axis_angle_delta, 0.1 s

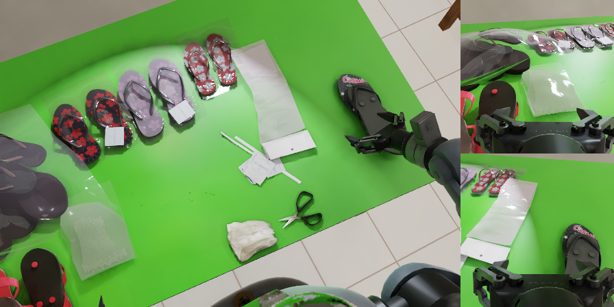R 375 -440 114, 69 12 -72, 15 -99 -2, 103. L 292 337 126, 77 -21 -61, -26 -97 1, 103. Camera 120 50 1199, 29 -14 -95, -44 -90 0

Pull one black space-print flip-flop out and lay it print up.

right position: 3.3 -5.6 -2.0; rotation: -0.26 0.83 -0.50 6.1
